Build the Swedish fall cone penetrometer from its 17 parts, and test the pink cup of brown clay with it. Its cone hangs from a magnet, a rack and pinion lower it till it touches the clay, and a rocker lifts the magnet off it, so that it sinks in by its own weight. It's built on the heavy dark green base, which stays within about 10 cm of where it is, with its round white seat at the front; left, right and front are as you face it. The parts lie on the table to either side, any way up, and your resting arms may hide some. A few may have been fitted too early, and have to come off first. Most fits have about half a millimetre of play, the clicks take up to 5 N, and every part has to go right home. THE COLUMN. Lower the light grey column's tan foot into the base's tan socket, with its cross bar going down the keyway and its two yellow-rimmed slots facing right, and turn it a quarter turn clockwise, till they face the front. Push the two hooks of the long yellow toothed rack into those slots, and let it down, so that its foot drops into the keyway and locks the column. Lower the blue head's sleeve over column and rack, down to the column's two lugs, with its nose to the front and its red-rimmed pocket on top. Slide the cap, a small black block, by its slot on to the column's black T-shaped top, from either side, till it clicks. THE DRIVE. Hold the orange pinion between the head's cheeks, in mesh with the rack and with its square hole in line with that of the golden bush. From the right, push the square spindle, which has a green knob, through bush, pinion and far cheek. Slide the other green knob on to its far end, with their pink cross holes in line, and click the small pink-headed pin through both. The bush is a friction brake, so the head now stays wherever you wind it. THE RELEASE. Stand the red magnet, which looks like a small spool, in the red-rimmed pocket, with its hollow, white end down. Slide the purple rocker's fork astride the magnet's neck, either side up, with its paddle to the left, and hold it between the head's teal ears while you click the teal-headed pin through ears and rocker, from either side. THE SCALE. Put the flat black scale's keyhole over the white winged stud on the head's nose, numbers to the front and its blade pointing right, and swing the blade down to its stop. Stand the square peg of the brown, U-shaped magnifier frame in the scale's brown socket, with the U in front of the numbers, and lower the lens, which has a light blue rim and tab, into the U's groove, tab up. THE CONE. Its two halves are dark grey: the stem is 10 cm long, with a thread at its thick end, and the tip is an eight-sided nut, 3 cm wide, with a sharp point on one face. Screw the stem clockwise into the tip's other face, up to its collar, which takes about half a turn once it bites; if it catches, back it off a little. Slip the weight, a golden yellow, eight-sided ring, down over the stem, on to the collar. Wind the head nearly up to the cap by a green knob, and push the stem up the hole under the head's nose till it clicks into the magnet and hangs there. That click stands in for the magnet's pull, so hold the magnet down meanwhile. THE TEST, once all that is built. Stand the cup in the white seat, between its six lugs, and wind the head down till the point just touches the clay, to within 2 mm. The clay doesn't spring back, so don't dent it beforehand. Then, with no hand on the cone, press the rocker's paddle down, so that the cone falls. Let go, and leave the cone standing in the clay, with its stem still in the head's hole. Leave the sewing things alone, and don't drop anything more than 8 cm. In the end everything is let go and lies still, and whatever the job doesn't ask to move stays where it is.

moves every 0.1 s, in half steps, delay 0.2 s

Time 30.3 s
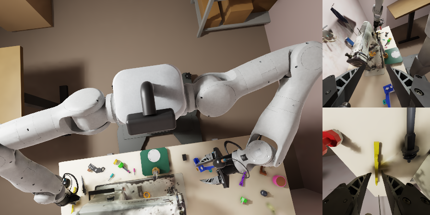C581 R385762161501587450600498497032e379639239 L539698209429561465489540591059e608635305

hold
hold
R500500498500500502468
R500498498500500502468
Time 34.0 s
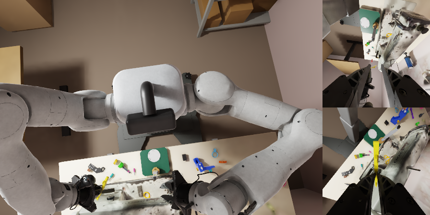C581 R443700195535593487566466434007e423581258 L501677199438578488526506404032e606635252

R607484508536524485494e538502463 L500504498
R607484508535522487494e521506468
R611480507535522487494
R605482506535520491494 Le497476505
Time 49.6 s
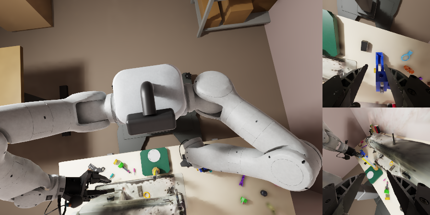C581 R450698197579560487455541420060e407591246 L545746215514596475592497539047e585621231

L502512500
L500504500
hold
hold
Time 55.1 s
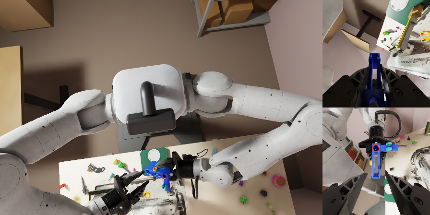C581 R488687210573549547525544414051e414597227 L493695216408540495523544413026e606626259

R525518519
R523516519
R518512514
R514508511
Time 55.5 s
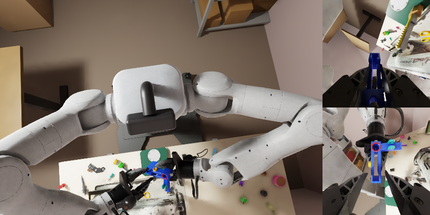C581 R492690213574550546524544414051e415597226 L493695215408540495524544413026e606626259

R509506506
R505504503
hold
hold
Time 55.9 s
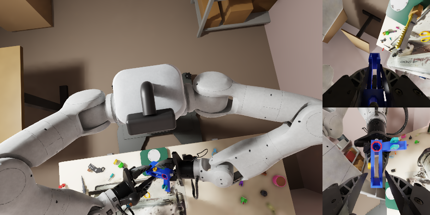C581 R495692215574549546524544414051e417598225 L493695215408540495524544413026e606626259

hold
hold
R500500500500500500460
R500500500500500502460
R500500500500500502463
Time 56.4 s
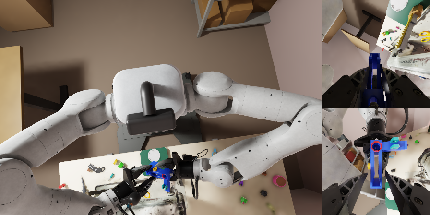C581 R495692215574549546524544414044e417598224 L493695215408540495524544413026e606626259

R500500502500500500475
R500500502500500500475
R500500502500500500475
hold
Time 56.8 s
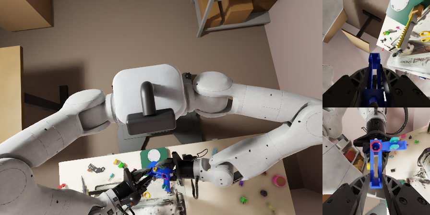C581 R495692215573550546524544414026e417598224 L493695216408540495523544413026e606626259

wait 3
L500500500500500500519
R500500500 L500500498500500500519
L500500498500500500516
R501500496
R501500496 L504498501
R501500496 L510496502
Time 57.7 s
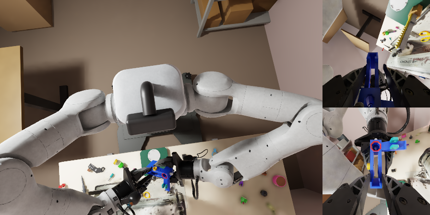C581 R495692215573550547524545414026e417598225 L493695215408540495524544413043e606626259

R501500496 L522492501
L533486499
L542480496
L546478495
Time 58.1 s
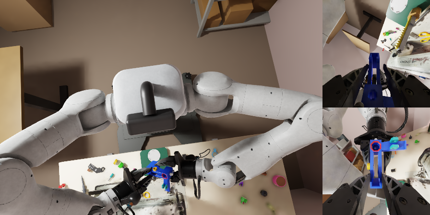C581 R495692215573550546524544414026e417598225 L496694216408540496523544413043e608627263

L538482496
L528484494
L524504495500496500517
L524522493501492496517e510536529
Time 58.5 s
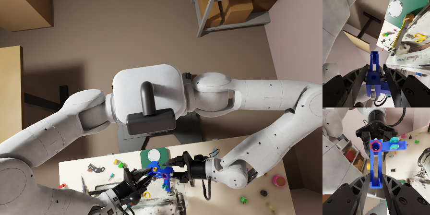C581 R495692215573550546524544414026e417598225 L504691216408540496523544413043e611631273

L543542491504484491509e515568556
L560548486504478489500
L577526482504470489500
L585498473502464488500
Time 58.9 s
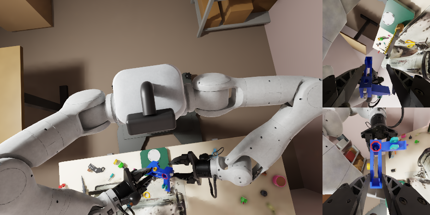C581 R495692215573550546524544414026e417598225 L510697215411545492530544415059e613637279

L597478467500458490500e458600604
L601480478503460486500e469528577
L571490490504472489500
L546494493503482495500
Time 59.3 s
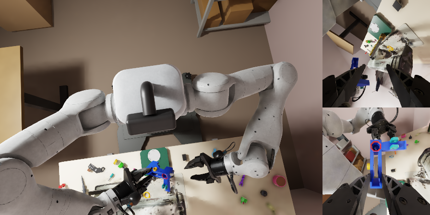C581 R495692215573550546524544414026e417598225 L530699210423557472556541428059e608667302

L521496498502492498500e499486514
L508498500e503482507
L501504504
hold
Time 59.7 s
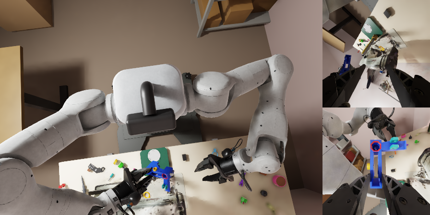C581 R495692215573550546524544414026e417598225 L539698209429560464565539435059e606668308

hold
R500500502498498500490e500500500
R500504510492488500490e504500499
R498506520485474501490e509498496
R499508524479462502490e514500493
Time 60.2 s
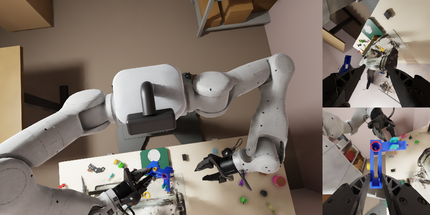C581 R495692215573550546524544414026e417598225 L539698209429561465565540436059e606667308

R497510526473452501490e516500491
R493512525467444499490e519500490
R490516520465438499490e522500490
R489516512463432500490e525500489
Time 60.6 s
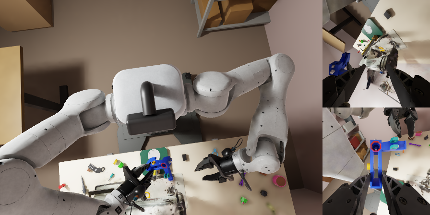C581 R494695220556560557550529419026e420597223 L539698209429561465565540436059e606667308

R490516500461430500490e525500489
R495512487460430498490e525500489
R497510477460432498490e524500491
R503506468462434498490e522502490
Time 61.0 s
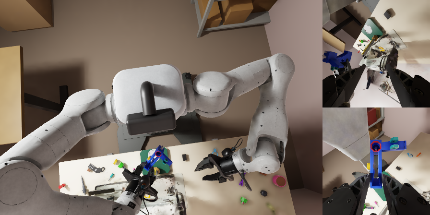C581 R491699222527577558584511447026e425597221 L539698209429561465565540436059e606667308

R508502461464438498490e522502490
R515498458466446497490e520502492
R519494459470454498490e518502494
R520492465476462499490e516502493
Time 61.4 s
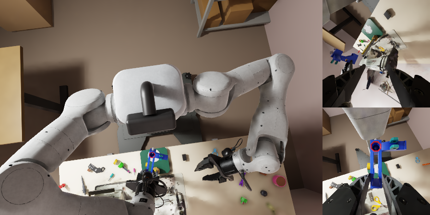C581 R490700214504591541599501489026e430598219 L539698209429561465565540436059e606667308

R518492473482472498490e511502496
R512494484490484498490e507500497
R504498493496494499490e502500498
hold
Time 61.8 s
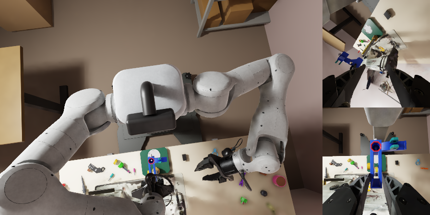C581 R494699208497596526599500513026e432598218 L539698209429561465565540436059e606667308

hold
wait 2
R500502500
R500506500
R500510500
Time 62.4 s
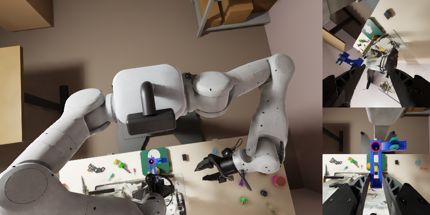C581 R494699207496597525599500515026e433598218 L539698209429561465565540436059e606667308

R500510502
R498510502
R498512502
R498512502
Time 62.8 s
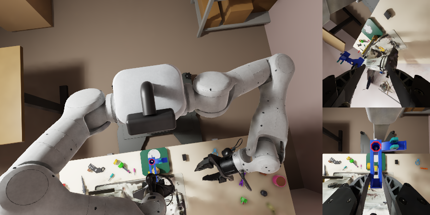C581 R494700207497597525599500515026e433598217 L539698209429561465565540436059e606667308

R498512502
R498512502
R498512502
R498506502
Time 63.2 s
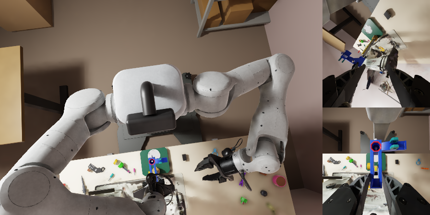C581 R494702207497597525599500515026e433599217 L539698209429561465565540436059e606667308

R498504502
R498502502
R498502502
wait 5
R500502502
R499506504
R499504504
R499506504
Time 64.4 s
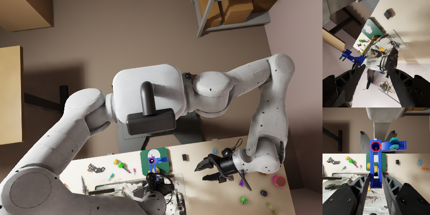C581 R494704207496597525599500515026e433600216 L539698209429561465565540436059e606667308

R500508502
R500508502
R500504502
hold
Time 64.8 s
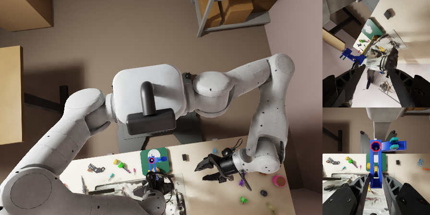C581 R494705207496597525599500515026e434600216 L539698209429561465565540436059e606667308

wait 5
R500504500
R500506500
R500508500
R500508500
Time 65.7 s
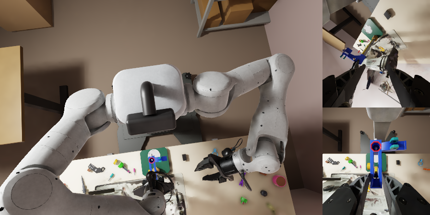C581 R494706208496597525599500515026e434600215 L539698209429561465565540436059e606667308

R500516500
R500524498
R500534500
R500540500
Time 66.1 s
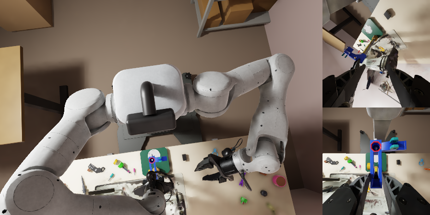C581 R494707207497597525599500515026e434601215 L539698209429561465565540436059e606667308

R498542500
R498544500
R500544500
R500544500
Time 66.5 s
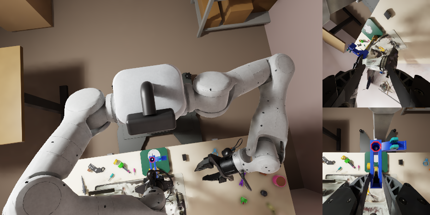C581 R494715207496597525599500515026e436604211 L539698209429561465565540436059e606667308

R500542500
R500542500
R500540498
R500538498
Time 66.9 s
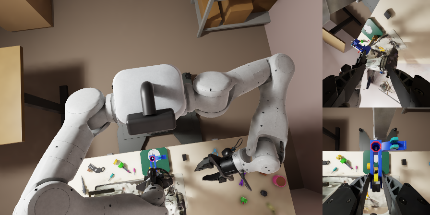C581 R494724207496597525599500515026e438609208 L539698209429561465565540436059e606667308

R501528496
R501520496
R501510496
R500504498498500500490
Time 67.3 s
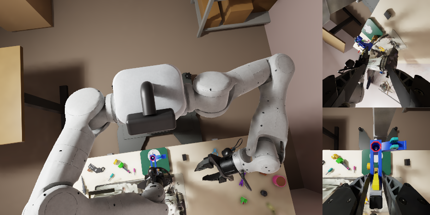C581 R494731207496597525599500515026e440613205 L539698209429561465565540436059e606667308

R500504498
R500504498
R500504498
R500504498
